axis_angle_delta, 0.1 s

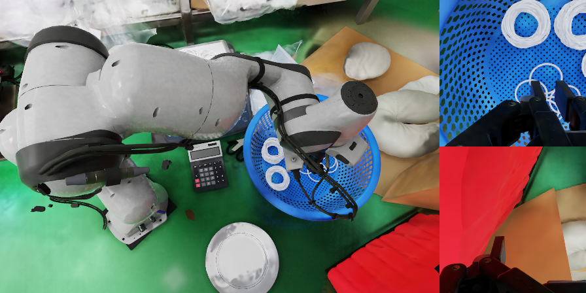R 348 -361 399, 48 -2 -88, -1 100 -3, 89. L 416 11 226, 4 0 -100, 66 75 2, 20. Camera 55 3 963, 26 27 -93, 71 -71 0

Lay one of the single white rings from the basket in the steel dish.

left position: 9.2 -1.6 -1.5; rotation: -0.04 0.91 0.40 2.5; gripper: 2.1
